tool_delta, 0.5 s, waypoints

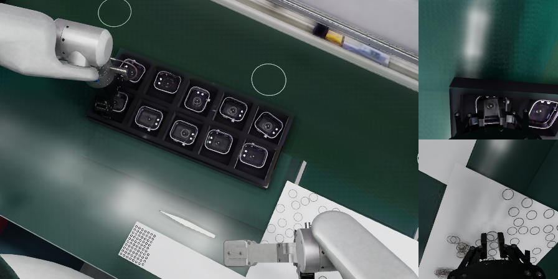R 166 906 40, 1 100 0, -5 0 100, 16. L -202 931 360, 0 100 0, 24 0 97, 19. Camera 953, 0 96 28, 100 0 0

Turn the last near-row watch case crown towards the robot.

R500500500500500500496 L496493484500500495506
